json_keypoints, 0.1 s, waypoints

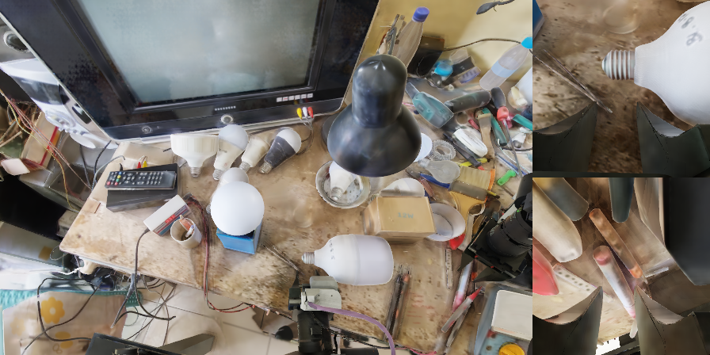R 312 -399 21, -14 -13 -98, -56 -80 19, 30. L 235 -59 14, 95 18 -25, 20 -98 4, 38. Camera 145 10 628, 44 9 -89, 20 -98 0
{"right": {"points": [328.4, -383.0, 139.1, 326.0, -378.9, 16.7, 298.1, -418.8, 25.9]}, "left": {"points": [121.0, -80.7, 44.0, 240.9, -87.0, 15.5, 229.5, -30.4, 13.5]}}

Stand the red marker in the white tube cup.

{"right": {"points": [324.5, -378.7, 129.2, 317.2, -378.4, 7.9, 296.0, -410.1, 15.3]}, "left": {"points": [122.3, -73.0, 39.7, 242.1, -76.4, 10.3, 230.0, -20.1, 10.8]}}
